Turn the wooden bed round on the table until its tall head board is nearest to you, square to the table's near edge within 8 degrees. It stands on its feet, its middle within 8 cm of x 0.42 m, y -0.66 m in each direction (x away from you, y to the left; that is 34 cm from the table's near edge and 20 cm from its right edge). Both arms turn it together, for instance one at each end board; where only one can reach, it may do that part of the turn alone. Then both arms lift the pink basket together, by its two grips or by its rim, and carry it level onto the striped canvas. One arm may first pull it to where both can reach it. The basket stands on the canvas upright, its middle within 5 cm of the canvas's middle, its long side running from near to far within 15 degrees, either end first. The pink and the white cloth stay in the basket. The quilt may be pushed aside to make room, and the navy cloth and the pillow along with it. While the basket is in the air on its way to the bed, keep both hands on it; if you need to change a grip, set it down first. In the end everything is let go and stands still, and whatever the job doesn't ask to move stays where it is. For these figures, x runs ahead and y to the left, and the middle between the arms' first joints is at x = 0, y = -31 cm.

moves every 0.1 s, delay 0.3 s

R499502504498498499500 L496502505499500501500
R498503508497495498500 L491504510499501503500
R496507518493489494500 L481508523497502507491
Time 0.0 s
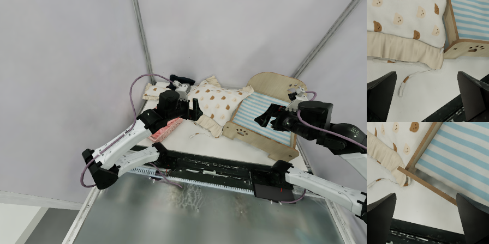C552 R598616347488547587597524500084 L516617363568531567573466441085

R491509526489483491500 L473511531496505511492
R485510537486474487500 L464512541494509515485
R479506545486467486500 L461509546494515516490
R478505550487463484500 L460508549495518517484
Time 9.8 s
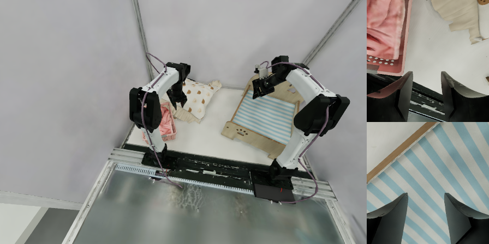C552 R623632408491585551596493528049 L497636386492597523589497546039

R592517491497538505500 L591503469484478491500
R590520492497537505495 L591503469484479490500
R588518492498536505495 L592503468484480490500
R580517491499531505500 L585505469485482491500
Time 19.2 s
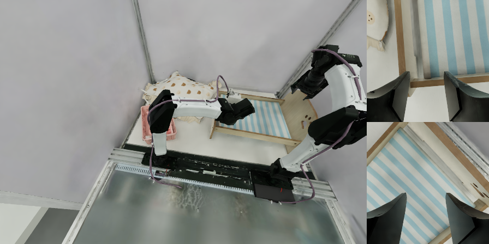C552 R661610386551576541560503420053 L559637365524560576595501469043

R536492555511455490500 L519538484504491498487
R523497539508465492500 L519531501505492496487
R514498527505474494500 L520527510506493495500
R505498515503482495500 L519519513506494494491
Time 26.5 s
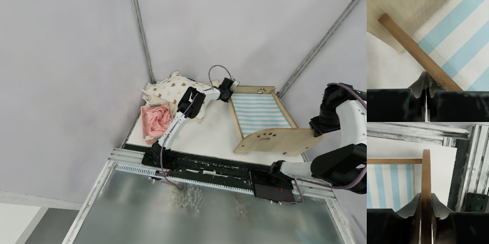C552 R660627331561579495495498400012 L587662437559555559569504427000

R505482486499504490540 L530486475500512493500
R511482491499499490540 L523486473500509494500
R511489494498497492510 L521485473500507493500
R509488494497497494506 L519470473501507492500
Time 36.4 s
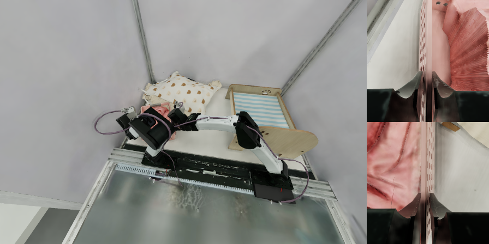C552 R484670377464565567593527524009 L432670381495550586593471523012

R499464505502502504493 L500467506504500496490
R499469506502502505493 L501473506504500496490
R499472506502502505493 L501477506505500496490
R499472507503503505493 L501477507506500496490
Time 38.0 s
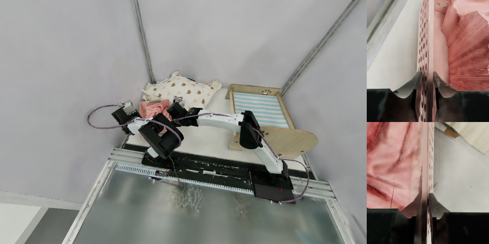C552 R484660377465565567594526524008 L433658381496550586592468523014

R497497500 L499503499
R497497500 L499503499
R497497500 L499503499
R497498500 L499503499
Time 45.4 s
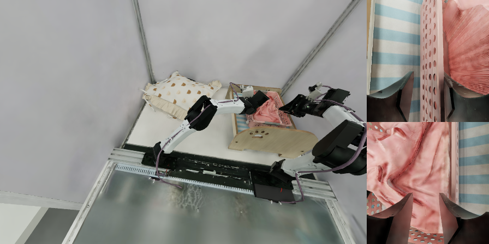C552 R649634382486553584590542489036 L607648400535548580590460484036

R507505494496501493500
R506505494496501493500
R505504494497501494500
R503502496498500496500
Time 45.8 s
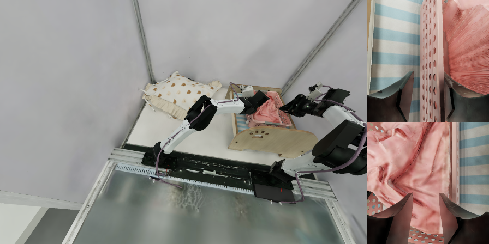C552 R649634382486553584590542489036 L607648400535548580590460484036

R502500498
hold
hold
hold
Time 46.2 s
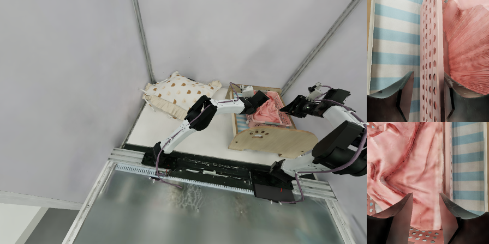C552 R651635380490556582592536487036 L607648400535548580590460484036

hold
hold
hold
hold
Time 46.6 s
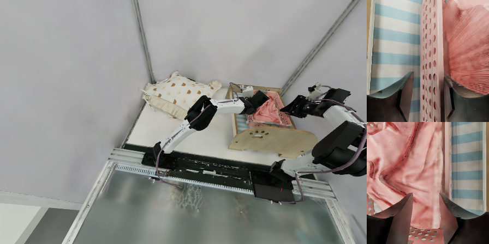C552 R651635380490556582593536487036 L607648400535548580590460484036

hold
R499497500 L500496499
R499494500 L500492498
R500483498 L499482496
R500475495 L498472494
R502466492 L494459491
R504463489 L492446488
R504464487498499503500 L485433485
R504468486497498503500 L479422483502499496500
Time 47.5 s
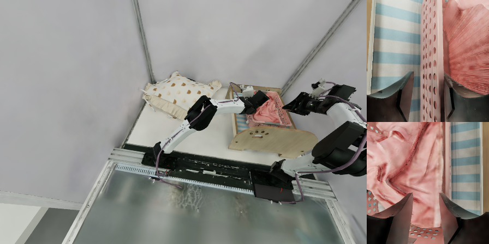C552 R652628381491555583593535487036 L607648399535549580591461484036

R501481488496498504500 L472420483503499494500
R498491489495497505500 L469425484503498494500
R495502492495497505500 L473442488503498496500
R494506494496497504500 L478462491502498498500
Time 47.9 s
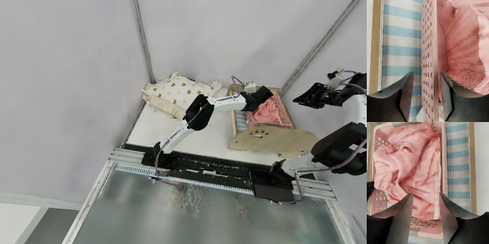C552 R656613379494553585593533486036 L603638395534551579592464484036

R495507496497498503500 L486483495
R495506497498498503500 L491495498500498502500
R496505498 L494495499
R497504499 L496491500
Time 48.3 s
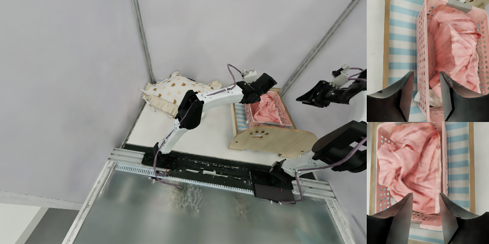C552 R656611377492555583593535486036 L597620391538548579589458482036

R498504500 L498489501502498498500
R499503500 L499488501502498498500
R499502500 L499488501502498498500
L499489501502498498500
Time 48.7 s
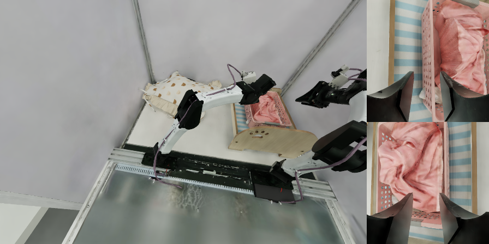C552 R655612376490556582592536487036 L595622390536550579591461483036

L500488501502498498500
L500490501
L500493501
hold
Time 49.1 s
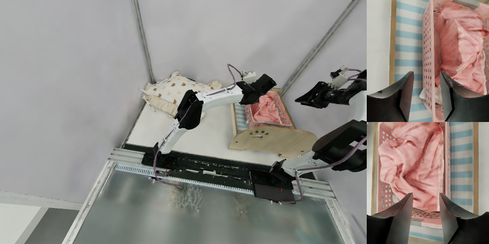C552 R655612376489556582592537487036 L595621390535549580591461484036

L500502500
L500502500
L500502500
hold
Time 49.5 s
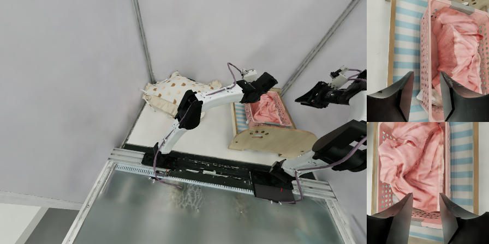C552 R655612376489556582592537487036 L595618391535547581590460484036

hold
hold
L500502500
hold
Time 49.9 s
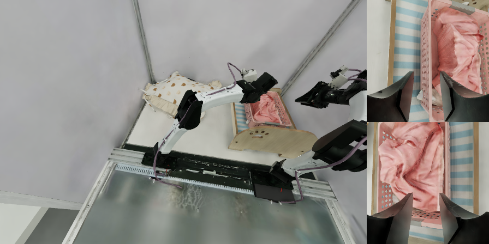C552 R655612376489556582592537487036 L595619391535548581590460484036

hold
hold
hold
hold
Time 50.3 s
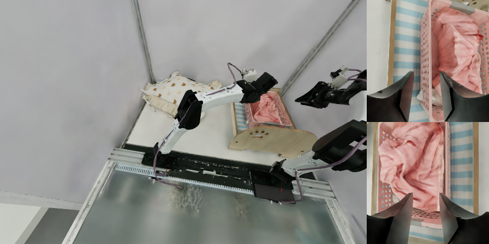C552 R655612376489556582592537487036 L595619391535548581590460484036

hold
hold
hold
hold
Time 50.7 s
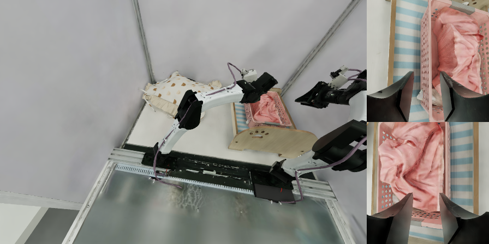C552 R655612376489556582592537487036 L595619391535548581590460484036

done
